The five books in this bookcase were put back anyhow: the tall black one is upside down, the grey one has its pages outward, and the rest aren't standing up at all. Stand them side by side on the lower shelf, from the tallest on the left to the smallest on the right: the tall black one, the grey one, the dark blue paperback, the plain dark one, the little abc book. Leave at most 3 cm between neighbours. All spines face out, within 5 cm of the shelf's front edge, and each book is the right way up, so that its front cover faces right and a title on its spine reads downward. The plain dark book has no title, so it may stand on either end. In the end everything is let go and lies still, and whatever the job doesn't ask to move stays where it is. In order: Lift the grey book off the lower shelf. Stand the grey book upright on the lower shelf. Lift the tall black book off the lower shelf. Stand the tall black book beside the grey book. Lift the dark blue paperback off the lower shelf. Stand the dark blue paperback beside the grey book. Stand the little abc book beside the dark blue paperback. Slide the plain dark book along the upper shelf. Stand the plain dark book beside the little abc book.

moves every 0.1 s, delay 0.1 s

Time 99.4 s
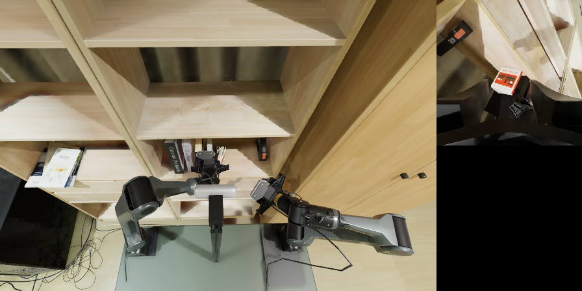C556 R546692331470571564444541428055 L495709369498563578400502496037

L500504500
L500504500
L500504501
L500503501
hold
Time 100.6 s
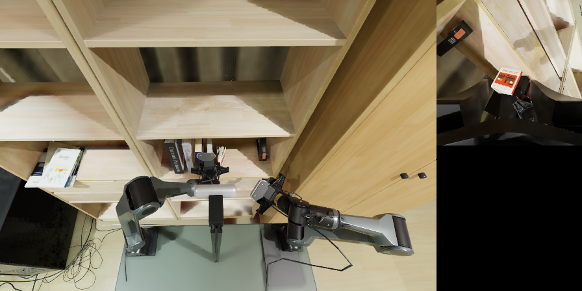C556 R546692331470571564444541428055 L495711367498563577400500497037

L493489454497502503500
L488489446495505504500
L480494442493510505500
L475499443491514505500
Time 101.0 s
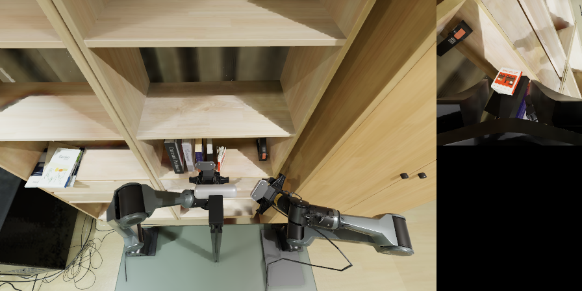C556 R546692331470571564444541428055 L494707352501566575400499501037

L474503451491514504500
L477505458491514503500
L485507468492512502500
L490507475494510502500
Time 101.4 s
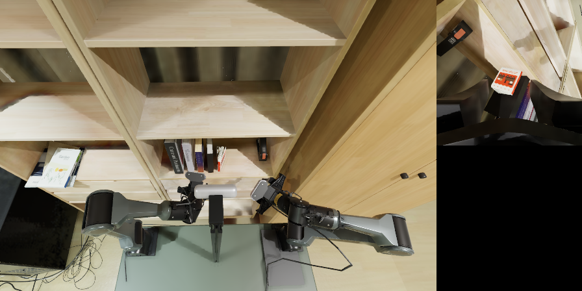C556 R546692331470571564444541428055 L486706338509572569401498515037

L496507484496507502500
L500507490497504502500
L502507494497503501500
L503506495498502501500
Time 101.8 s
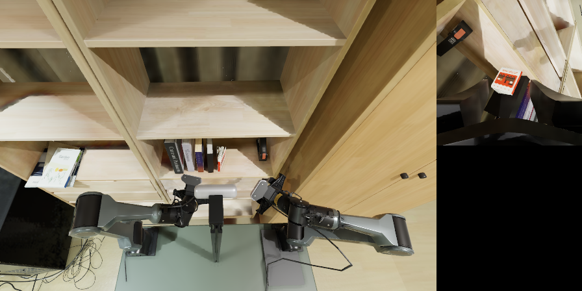C556 R546692331470571564444541428055 L484706334512574567402498520037

L503506495498502501500
L502506496498502502500
L502506496498502502500
L502505497
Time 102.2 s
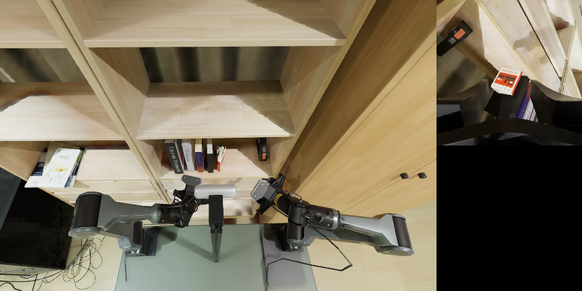C556 R546692331470571564444541428056 L484706333513574566402498521037

L501503498
L501502499
hold
hold
